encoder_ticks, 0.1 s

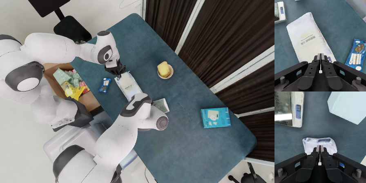R joints 20 10 0 -140 60 147 14, 453 -30 114, 1 50 -87, -100 2 0, 1. L joints -12 1 17 -144 -33 134 106, 431 227 141, -7 -40 -92, -88 46 -14, 1. Camera 311 -193 1189, 15 24 -96, 84 -54 0
2276,2163,2044,453,2726,3722,2203,1,1917,2065,2245,409,1668,3571,3250,1

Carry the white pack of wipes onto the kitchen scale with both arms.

2278,2168,2044,456,2729,3725,2201,0,1955,2112,2279,461,1630,3521,3172,0
